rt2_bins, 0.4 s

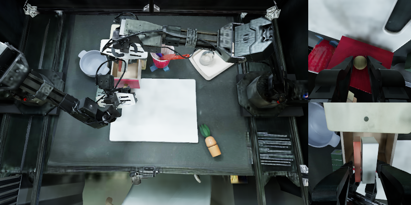R 84 99 153, 11 18 -98, -4 -98 -18, 32. L 11 101 57, 75 -24 -61, 2 94 -34, 19. Camera -240 -10 775, 26 -1 -97, 1 -100 1

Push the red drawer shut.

0 127 129 97 114 129 128 255 128 128 128 128 128 128 255
